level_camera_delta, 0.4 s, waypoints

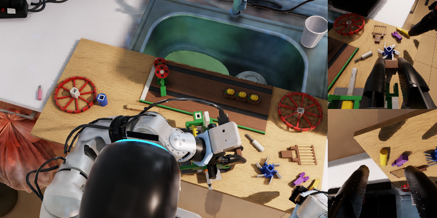R 322 792 203, 30 87 39, -79 0 62, 50. L 160 717 277, 86 50 10, 12 -1 -99, 16. Camera 860, 0 88 47, 100 0 0

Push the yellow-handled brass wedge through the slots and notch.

R500500500500500500499 L501498499499501499484
